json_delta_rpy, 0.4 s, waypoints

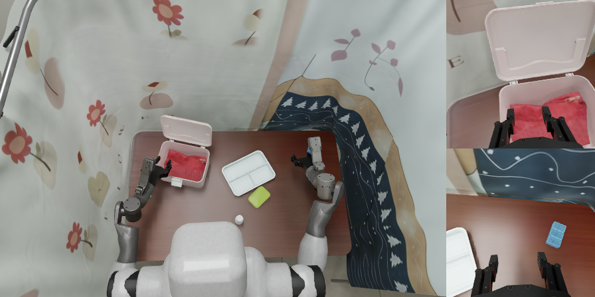R 480 -369 170, 72 7 -69, 11 -99 2, 55. L 462 207 193, 86 -32 -39, -34 -94 2, 41. Camera 30 -14 1355, 38 -2 -92, -3 -100 1

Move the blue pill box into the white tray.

{"right": {"position": {"x": 54.2, "y": -59.7, "z": -75.2}, "rotation": {"roll": -0.9, "pitch": 13.1, "yaw": -16.9}, "grip": 0.74}, "left": {"position": {"x": 9.5, "y": -14.2, "z": -9.0}, "rotation": {"roll": 6.4, "pitch": 13.0, "yaw": -22.9}}}
